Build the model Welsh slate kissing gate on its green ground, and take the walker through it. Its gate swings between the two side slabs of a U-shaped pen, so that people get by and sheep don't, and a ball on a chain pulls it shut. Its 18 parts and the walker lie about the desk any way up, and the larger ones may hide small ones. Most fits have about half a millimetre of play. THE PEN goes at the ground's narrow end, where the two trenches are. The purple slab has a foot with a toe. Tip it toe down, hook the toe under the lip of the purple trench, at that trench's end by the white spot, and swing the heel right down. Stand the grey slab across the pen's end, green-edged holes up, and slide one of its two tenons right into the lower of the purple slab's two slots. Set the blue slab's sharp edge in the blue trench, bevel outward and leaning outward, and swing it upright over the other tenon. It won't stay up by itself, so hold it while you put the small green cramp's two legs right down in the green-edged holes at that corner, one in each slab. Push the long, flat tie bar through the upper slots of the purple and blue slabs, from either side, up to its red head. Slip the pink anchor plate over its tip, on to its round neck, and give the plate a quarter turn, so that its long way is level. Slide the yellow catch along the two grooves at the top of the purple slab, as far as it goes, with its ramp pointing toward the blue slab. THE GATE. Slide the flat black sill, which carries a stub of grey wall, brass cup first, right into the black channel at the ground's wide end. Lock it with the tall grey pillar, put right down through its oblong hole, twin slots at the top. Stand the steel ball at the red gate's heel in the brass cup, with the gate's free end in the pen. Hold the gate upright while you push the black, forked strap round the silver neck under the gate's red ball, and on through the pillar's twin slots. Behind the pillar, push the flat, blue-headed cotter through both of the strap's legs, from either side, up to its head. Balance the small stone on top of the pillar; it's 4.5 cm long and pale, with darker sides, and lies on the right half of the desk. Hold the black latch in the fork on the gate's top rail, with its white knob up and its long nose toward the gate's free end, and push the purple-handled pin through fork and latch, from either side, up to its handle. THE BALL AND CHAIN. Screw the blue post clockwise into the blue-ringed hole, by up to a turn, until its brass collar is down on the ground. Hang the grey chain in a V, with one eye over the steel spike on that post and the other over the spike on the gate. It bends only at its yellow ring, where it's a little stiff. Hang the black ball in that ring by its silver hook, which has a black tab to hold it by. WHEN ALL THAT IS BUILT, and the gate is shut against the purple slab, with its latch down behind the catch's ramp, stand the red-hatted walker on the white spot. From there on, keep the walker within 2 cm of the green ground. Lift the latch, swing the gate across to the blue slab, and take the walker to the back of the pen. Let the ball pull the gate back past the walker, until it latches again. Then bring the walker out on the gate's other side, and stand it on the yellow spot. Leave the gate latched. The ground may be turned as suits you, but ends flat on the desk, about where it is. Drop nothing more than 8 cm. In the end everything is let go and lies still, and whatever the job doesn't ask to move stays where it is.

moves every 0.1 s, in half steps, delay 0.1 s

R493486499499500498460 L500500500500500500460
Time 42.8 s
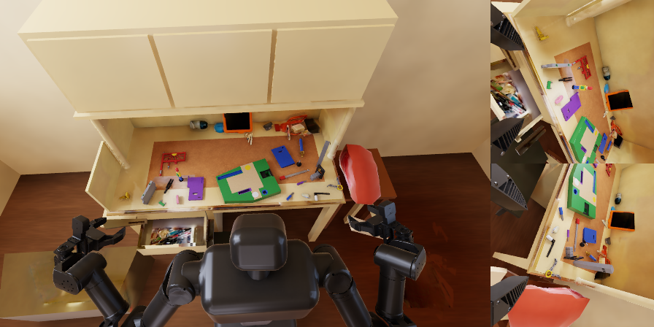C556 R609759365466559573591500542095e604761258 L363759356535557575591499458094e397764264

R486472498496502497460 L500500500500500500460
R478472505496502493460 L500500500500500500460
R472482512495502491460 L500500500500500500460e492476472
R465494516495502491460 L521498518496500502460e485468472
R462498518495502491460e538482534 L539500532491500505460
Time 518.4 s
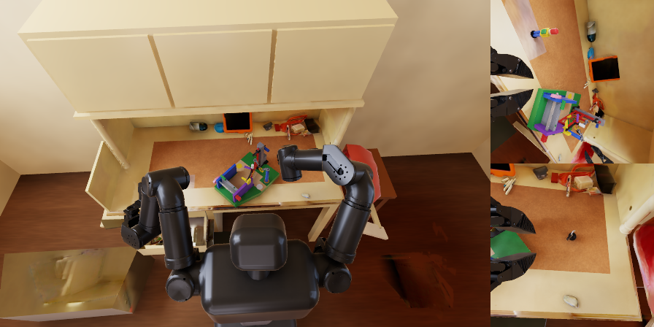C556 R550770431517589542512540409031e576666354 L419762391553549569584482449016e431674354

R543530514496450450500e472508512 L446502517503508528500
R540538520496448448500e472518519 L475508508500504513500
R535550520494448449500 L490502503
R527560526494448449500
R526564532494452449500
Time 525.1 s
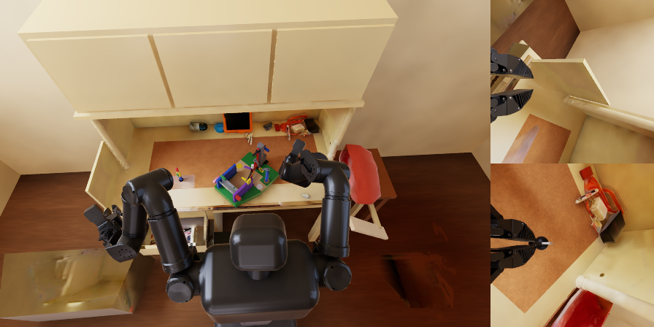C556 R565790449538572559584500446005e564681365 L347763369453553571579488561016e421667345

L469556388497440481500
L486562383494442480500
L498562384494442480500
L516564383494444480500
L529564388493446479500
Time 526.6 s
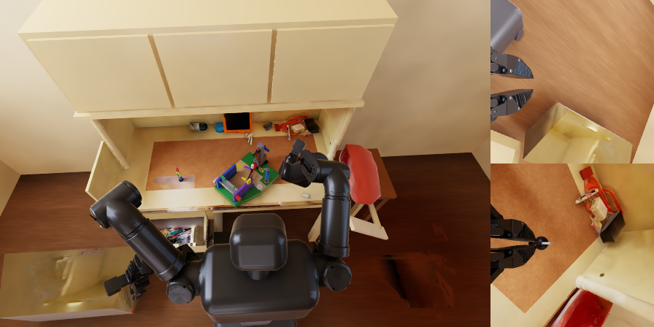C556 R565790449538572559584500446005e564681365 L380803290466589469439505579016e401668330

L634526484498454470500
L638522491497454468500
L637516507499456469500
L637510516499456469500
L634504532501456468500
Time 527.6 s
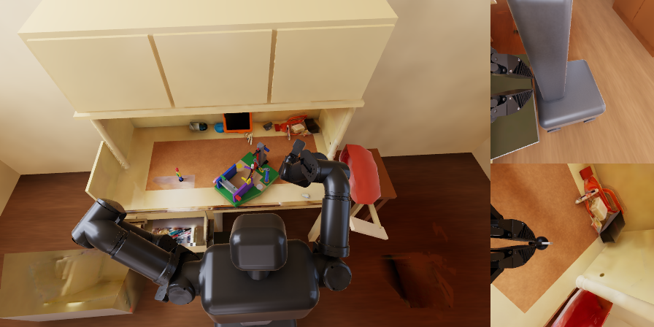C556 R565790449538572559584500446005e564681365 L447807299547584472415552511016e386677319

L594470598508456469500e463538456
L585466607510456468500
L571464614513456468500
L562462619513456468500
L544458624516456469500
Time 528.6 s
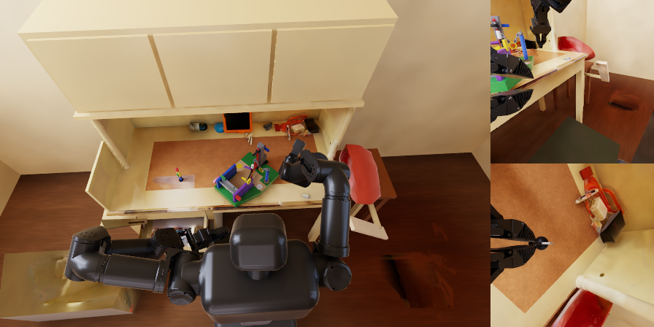C556 R565790449538572559584500446005e564681365 L473788358578544544464590476016e373699302

L456462622520452478500
L445466619523452479500
L438482607521456484500
L436494594519458488500
L456510571514470493500
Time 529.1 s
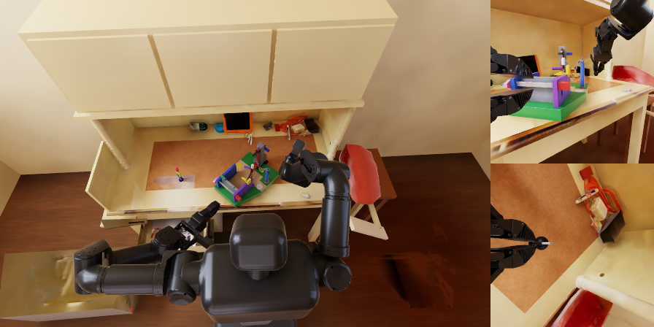C556 R565790449538572559584500446005e564681365 L460781387557520579489598483016e371717296

L479522550509484495500
L492516527504492498500
L498502510
L501496502
L503496501
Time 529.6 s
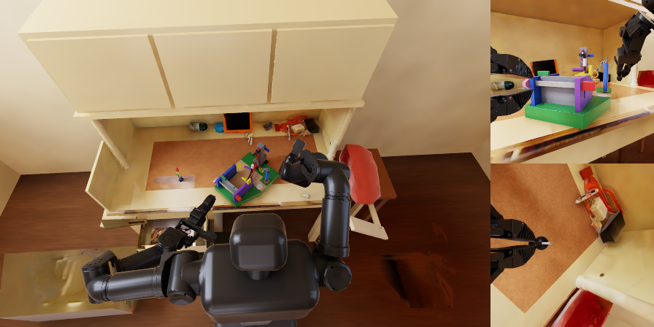C556 R565790449538572559584500446005e565681365 L455784396548515587493599487016e373731292

L503498501
L503498501
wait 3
R521490480497512504496
R543478457495522507496
R570474432493536513496
R585480413492544515496
R589486399491550518496
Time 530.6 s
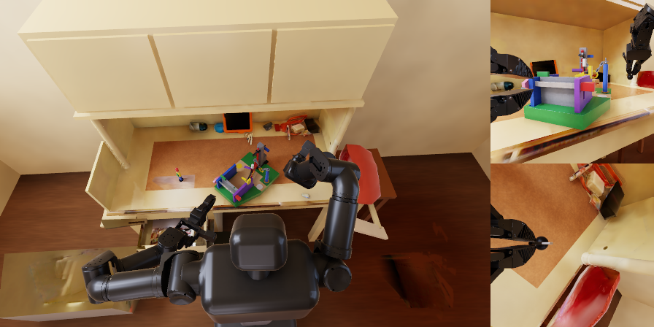C556 R576787439544576547571503430005e572676361 L455784396548514586493599488016e373731292

R584488393491554518496
R574488387492558520496
R565490383495558521496
R551492377497562524496
R540494373498566526496
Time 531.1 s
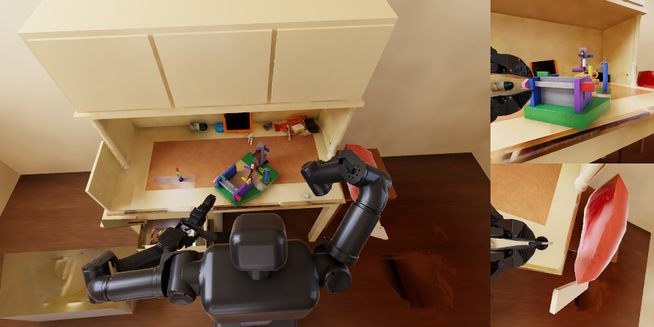C556 R597784409546587517525506403005e591670350 L455784396548514586493599488016e373731292

R521492376499568528496
R509492378500570527496
R493492395502566526496e566514441
R483492407504562525496e558516443
R478490423505560522496
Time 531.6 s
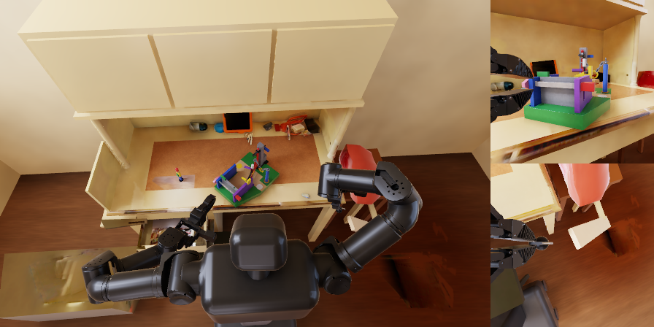C556 R600783378527596492462503407005e611673336 L455784396548514586493599488016e373731292

R470492430502560521496
R463490447503560523496
R462488452505562522496e528500445
R459486460504564521496e517486442
R460486467501564520496
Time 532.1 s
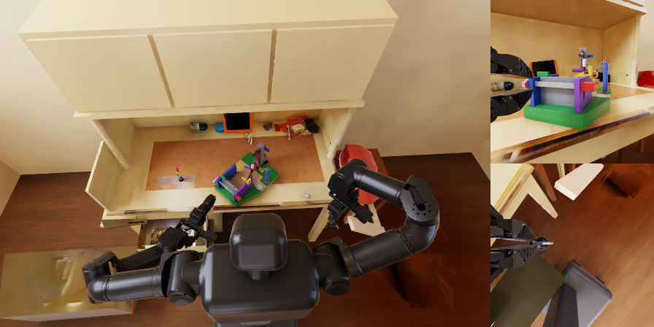C556 R591781361502599486423493437005e622678324 L455784396548514586493599488016e373731292

R456486476502564521496
R452484482500566522496
R452480489500568522496
R453480495498570522496
R453476504497572524496
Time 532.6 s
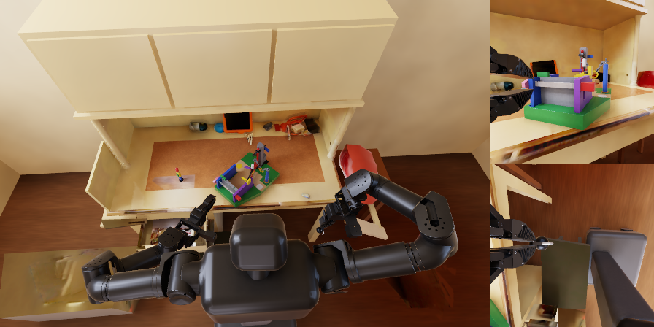C556 R576776356473596495404473496005e623673307 L455784396548514586493599488016e373731292

R455474512495574525496
R459472521493572526496
R465474527493570526496
R474474532491566525496
R478474532491562525496e489488470
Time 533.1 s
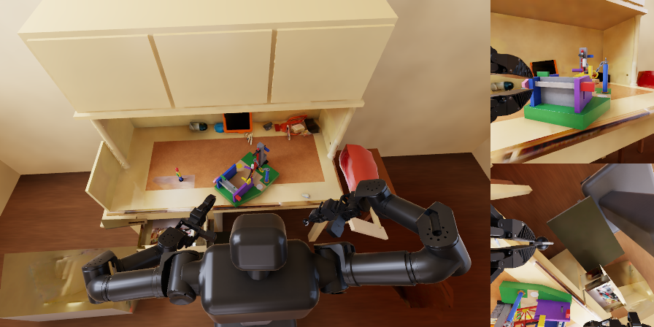C556 R565769361454588513426454550005e619664296 L455784396548514586493599488016e373731292

R485476537491558525496e493494474
R490476537489556526496
R497478538488554524496
R500480538488554524496
R503482537489550526496
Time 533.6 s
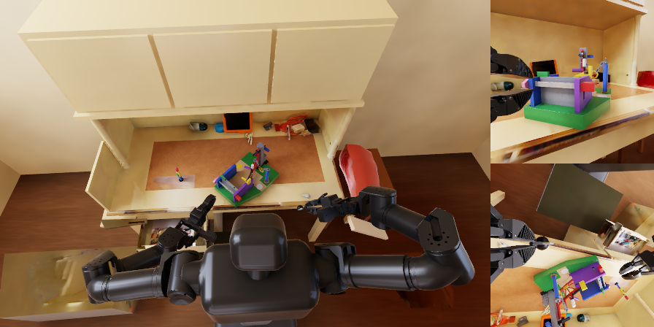C556 R561762372445577534480449584005e616661291 L455784396548514586493599488016e373731292

R507484535489548526496
R512486536487548527496
R514488536487546527496
R508496520492526515496
R502502504497506504496
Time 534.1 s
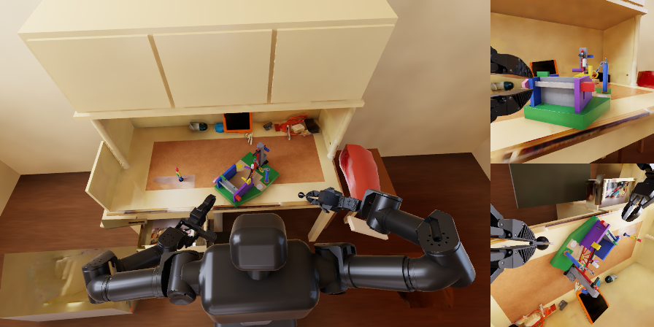C556 R562757381445568549526458587005e615661290 L455784396548514586493599488016e373731292

hold
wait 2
R510498515491522514496
R517494532485542528496
R522500538484548533496
R524504537483548536496
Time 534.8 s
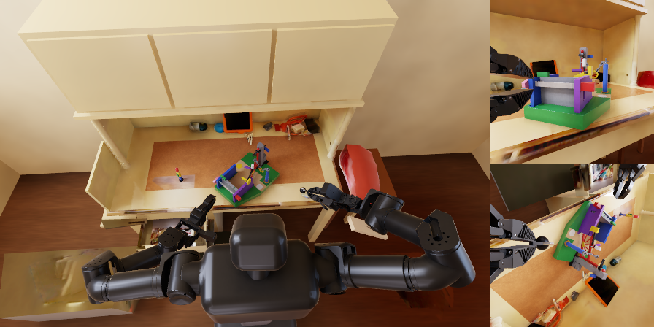C556 R565756386447564556550470581005e616662290 L455784396548514586493599488016e373731292

R525510534484544533496
R526514532484540531496
R517522525488530524496
R513528520491522518496e528536515
R503506505496514509496e510514497
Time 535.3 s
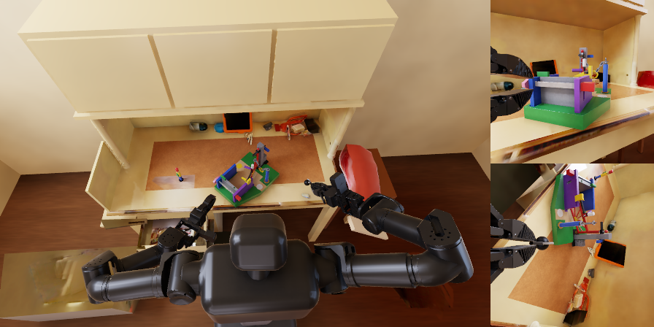C556 R569758394451558566578495562005e620666293 L455784396548514586493599488016e373731292

R497480495499508503496
R484474495500506500496
R474484498497510499496
R461494498496512497496
R453500500496512497496
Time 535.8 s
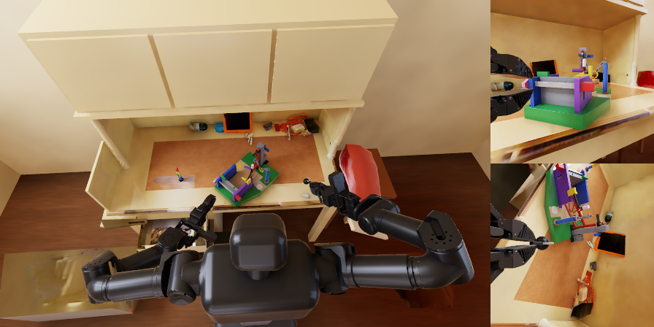C556 R567757395458558569586500552005e620667293 L455784396548514586493599488016e373731292

R442510501496514500496
R437516504496516500496
R437520504496514500496
R442518505496512500496
R448518504496510500496
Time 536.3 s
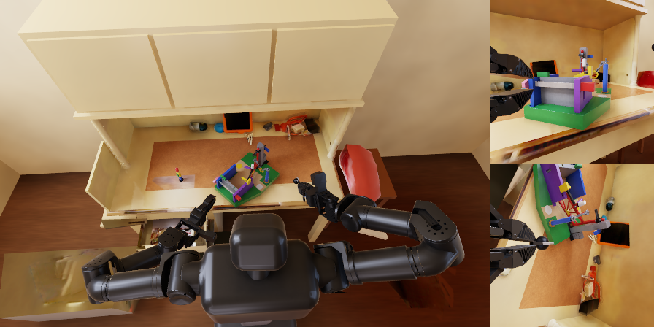C556 R555760396470561573593501538005e624672304 L455784396548514586493599488016e373731292

R453518504496510500496e522564563
R457518504496508500496e514558561
R461514507498508501496
R466514509498508501496
R467518506497508499496
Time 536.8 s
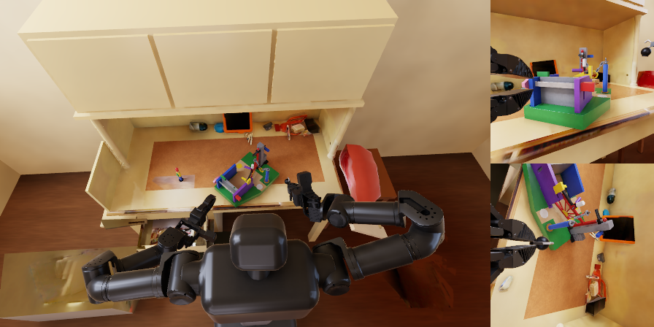C556 R546763398477563574596501529005e626683319 L455784396548514586493599488016e373731292

R466520509497508499496
R461522507497508499496
R454526511495512498496
R447530514495514498496
R436538520495516498496e415532605
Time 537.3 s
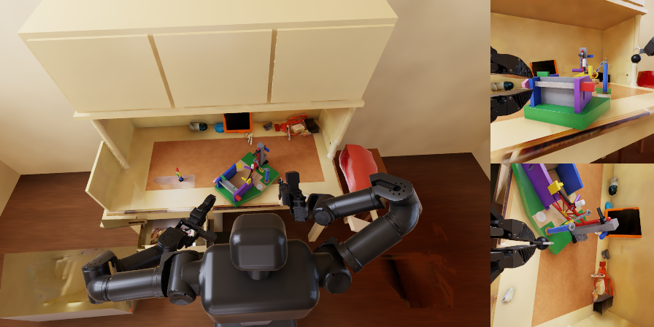C556 R536769401486566574598501517005e613683340 L455784396548514586493599488016e373731292

R431546523495518498496e405546604
R421550530494520501496
R420552537494520501497
R433548544496516500497
R445544547497514499497
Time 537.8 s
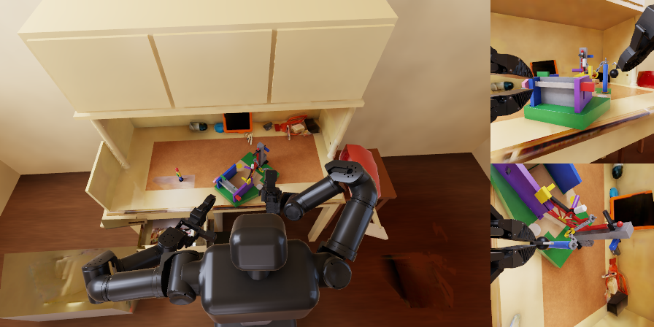C556 R520780409500569572600500500005e590692363 L456784396548514586493599488016e373731292

R469536548499510498496
R482528548
R495520543
R499516537
R499510521
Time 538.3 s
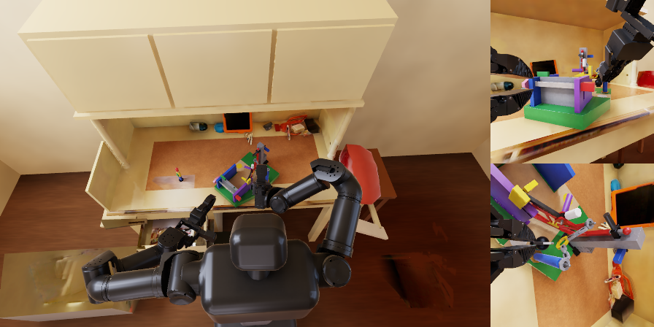C556 R514788420505570571600499494005e579698368 L456784396548514586493599488016e373731292

R499504507
hold
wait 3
R499500507499502503496
R500500513499504503496
R500498518
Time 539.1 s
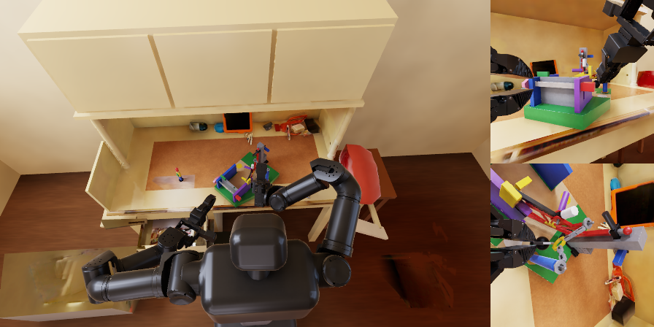C556 R514789422505570571600500493005e579699368 L456784396548514586493599488016e373731292

R500498518
R500498518
R501498515
R501502511
R500508504
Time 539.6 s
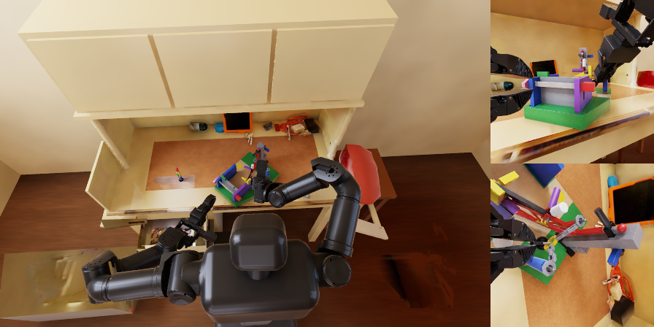C556 R514789426505570571600500492005e579700368 L456784396548514586493599488016e373731292

R499508503
hold
hold
hold
hold
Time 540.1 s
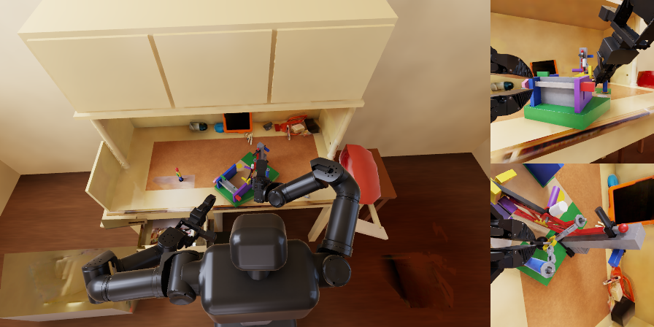C556 R514790427505570571600501492005e579700369 L456784396548514586493599488016e373731292

R501506497502500499496
R501510497501498497496
R501510497
R500504500
hold
R501504497
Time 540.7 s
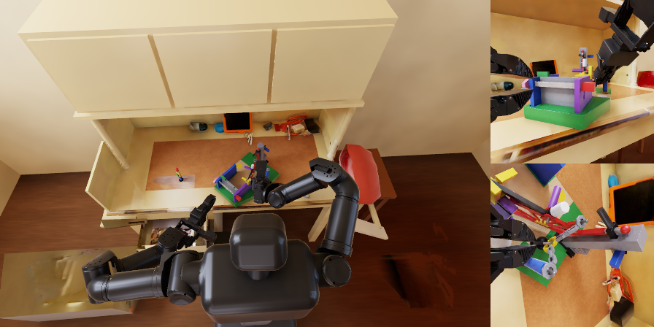C556 R514791427505570572600500493005e578701369 L456784396548514586493599488016e373731292

R501504497
R501504497
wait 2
R499502498500500500514
R499502498500500500508
R500500500500500500506
R501496502
R501496502
hold
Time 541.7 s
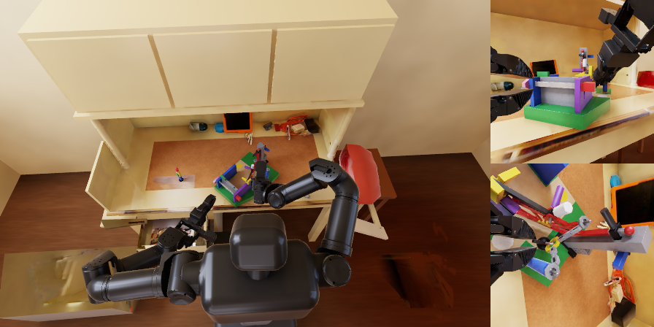C556 R514792426505570571600499493012e578701369 L456784396548514586493599488016e373731292

R501496502
hold
R499486489
R499476476
R495468469
R495466469
R494468471
R495472473
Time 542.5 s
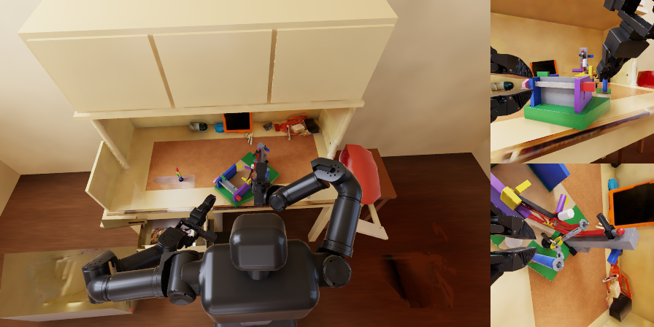C556 R514785420505570571600499493012e579697368 L456784396548514586493599488016e373731292

R496484484
R497494495
hold
hold
R520492494501488502534
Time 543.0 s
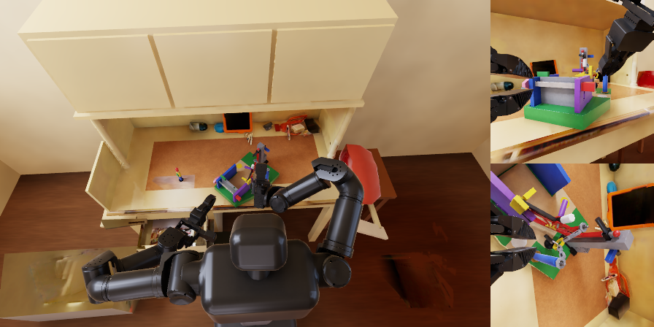C556 R513783418505570571600500493012e582695366 L456784396548514586493599488016e373731292

R539484489503476501534
R561492486503470501527
R564500485503466501511
R568508487502468499500
R562508490503470501500
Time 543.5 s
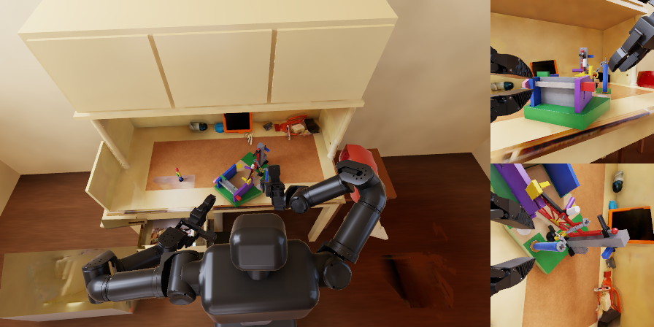C556 R522781415488568572599502515045e597690359 L456784396548514586493599488016e373731292

R562508490501470502500e587502425
R567510490501470502500e584508420
R569510493503468501500
R569512493503468501500
R571514494503468501500
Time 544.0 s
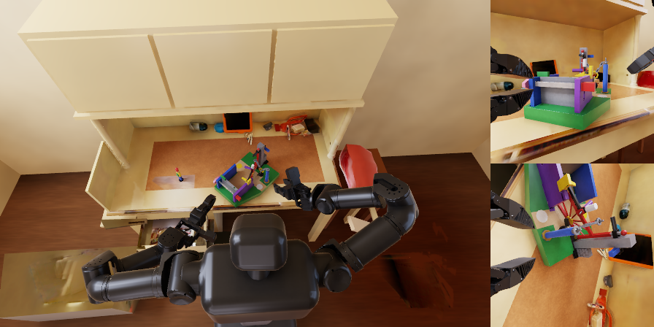C556 R536782412464566566589503545046e618690340 L456784396548514586493599488016e373731292

R572514496503468501500
R573516498503468501500
R572516496503468501500e537542438
R577520496503466501500e532548445
R580518497504464503500
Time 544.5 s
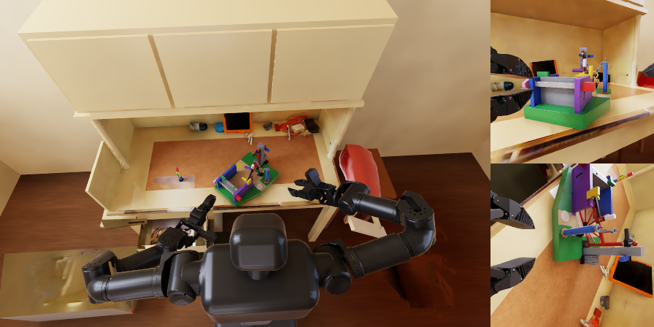C556 R553786409441563551567503574046e630697322 L456784396548514586493599488016e373731292

R584522497505462502500
R588528495505458502500
R584536492503460501500
R579538495502464499500
R558540495502472499500
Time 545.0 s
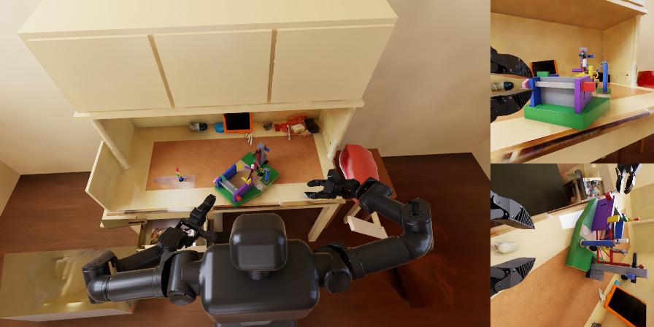C556 R570790407425559530538501593046e631705321 L456784396548514586493599488016e373731292

R544544497500478500500
R523530497497488499500
R512518501
R502504499
hold
